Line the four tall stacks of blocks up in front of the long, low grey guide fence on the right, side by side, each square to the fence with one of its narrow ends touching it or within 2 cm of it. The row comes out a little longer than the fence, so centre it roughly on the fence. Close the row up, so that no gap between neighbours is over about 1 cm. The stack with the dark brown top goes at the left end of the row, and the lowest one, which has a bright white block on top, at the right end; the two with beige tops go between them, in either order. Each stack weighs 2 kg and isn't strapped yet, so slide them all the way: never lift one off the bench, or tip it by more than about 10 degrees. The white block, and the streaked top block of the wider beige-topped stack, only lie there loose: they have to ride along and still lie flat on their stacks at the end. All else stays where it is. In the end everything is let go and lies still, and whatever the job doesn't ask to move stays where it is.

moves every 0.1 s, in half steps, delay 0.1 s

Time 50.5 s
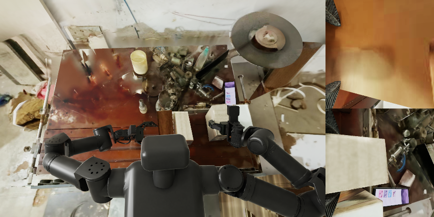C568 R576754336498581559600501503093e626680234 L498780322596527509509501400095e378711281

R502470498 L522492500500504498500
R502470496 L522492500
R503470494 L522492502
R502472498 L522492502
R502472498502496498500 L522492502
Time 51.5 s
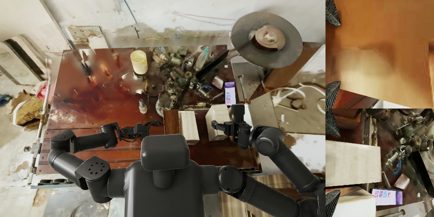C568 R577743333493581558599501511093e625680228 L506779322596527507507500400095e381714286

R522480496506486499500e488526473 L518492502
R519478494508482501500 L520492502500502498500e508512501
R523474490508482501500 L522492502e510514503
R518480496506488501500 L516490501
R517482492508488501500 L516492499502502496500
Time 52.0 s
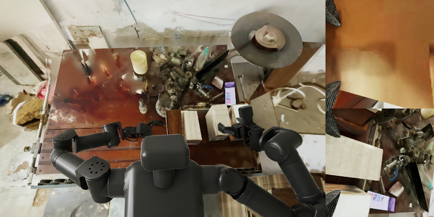C568 R581739330482578559596500528093e620687220 L509779323596527506506500400095e383716287

R514484481508482503500 L518492502
R514482479510482503500 L522492502500504498500
R509486489508490501500 L516492501
R503490484508492503500 L514492501
R500494476510486505500 L516492501
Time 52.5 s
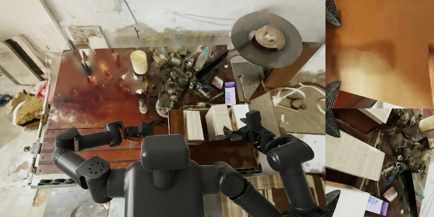C568 R584736325472575560591500542093e613695212 L512779323596527504504500400095e385717288

R503496472510486505500 L520492502
R500498476508490505500e454500450 L516492501
R498506474506494505500e453492447 L516494499
R497512470506494505500 L518494502
R495512467505494507500 L520494502500504498500
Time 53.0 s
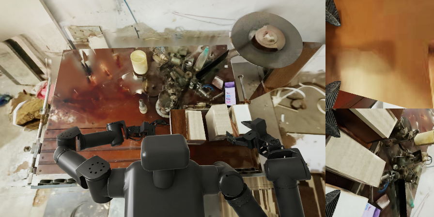C568 R583735320463568563586499552093e602699200 L515779323596527504504500400095e386718290

R494510473506496505500 L516494501
R494512475506498505500 L514494501
R490512475505498507500e449488465 L516494499
R490514473505498507500e447482465 L518494500
R496516476504498504500 L516494499
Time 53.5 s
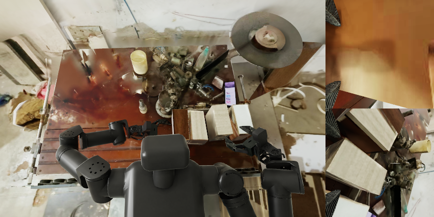C568 R581737314457562566583499555093e589698190 L518779324596526503503500400095e388719291

R494518477504502504500 L516494499
R492518479506502505500 L516494499
R488518477505502507500e454474476 L518494500
R492514481503502506500e470462481 L516494501
R494522477502504504500 L516494501
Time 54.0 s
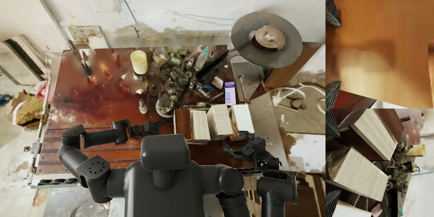C568 R579740310455556569583499556093e579696185 L521779324596526503503500400095e390719292

R490524481504504504500 L516494501
R488522481505506507500e469466485 L518494500
R491516485504504504500e487452489 L516494499
R490526479500504504500 L514494499e506510497
R488526483504506504500 L514494501e506510497
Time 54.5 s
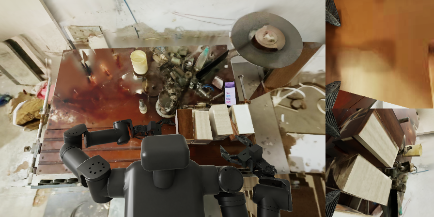C568 R576744306455552573585499553093e572689182 L524779324596526503503500400095e391720294

R487524485504508504500e485468493 L514492499
R491518489504506504500e504454496 L512492499
R488526483500504504500 L512492499
R487528485502508502500 L514492499
R487526489504510502500e496476498 L514492499
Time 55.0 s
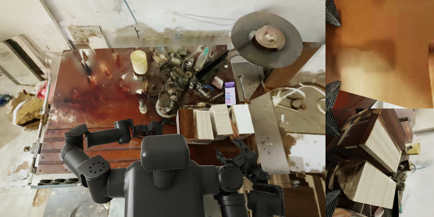C568 R572750303458547577588499548093e568684181 L526779324596527503503500400095e392722294

R491520493504508504500e518466502 L512492499
R483528486500504504500 L512492499
R485528491502508502500 L512492499
R487526493504510502500e506488501 L512492499
R490518495502508502500e528478505 L512492499
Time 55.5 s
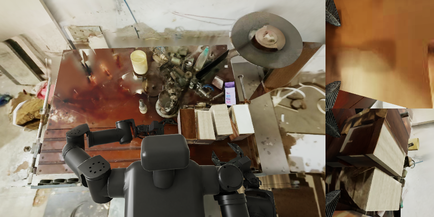C568 R570755302463544582591499542093e567682180 L527779324596527503503500400095e393722294

R483526490498506504500 L512492499
R484526495502508502500 L512492499
R486526499504510502500e516502503 L512492499
R490520501504510502500e535492507 L512492499
R480524494500506502500 L512492499
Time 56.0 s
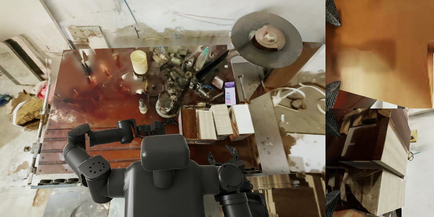C568 R567760301470540586594500533093e570681181 L529779324596527503503500400095e394723295

R482528496500508502500 L512492499
R486526503502512502500e518512506 L514492499
R489520505504510500500e535506509 L514492499
R480522500502506502500 L514492499
R484526503500510502500 L514492499
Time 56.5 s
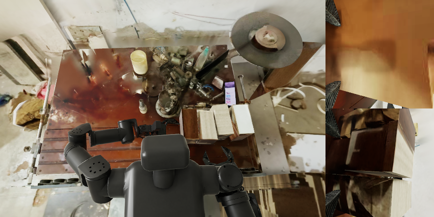C568 R564766301477539589597500526093e575682182 L530779324596527503503500400095e395723295

R485524507502512502500e519522508 L516492499
R489520507502510500500e537516511 L514492499
R481520506500504500500 L514490497
R485516509502506502500 L516490497
R489516509502508502500e521522510 L516490497
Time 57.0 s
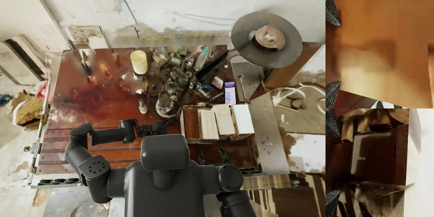C568 R560771303485538591599500516093e578687183 L532779324596527503503500400095e396724296

R491516507500510500500e531518513 L516490497
R483514507500504500500 L514490497
R489512505 L514490497
R495510506502504500500 L514490497
R495510506500506500500e517516510 L514490497
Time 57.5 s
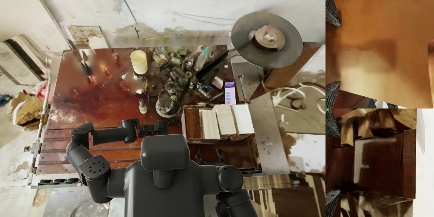C568 R558775305490538592599500510093e580692185 L534779324596527503503500400095e397724297

R495508508500506500500e525514512 L512490497
R489506507500502500500 L512490497
R491508505500504500500 L512490499
R495508506 L512490497
R497508506500504500500e509516507 L512492497
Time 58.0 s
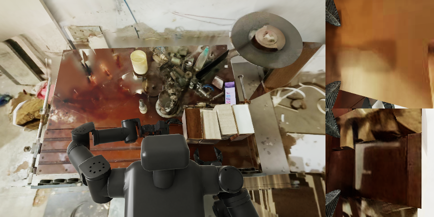C568 R557776306494538592600501506093e582695186 L535779324596527503503500400095e398725297

R497508506500506500500e513516509 L512490497
R491508507 L512490497
R493506505 L512490497
R498506504502502498500 L512490497
R498508504500504498500 L512490497e506510497
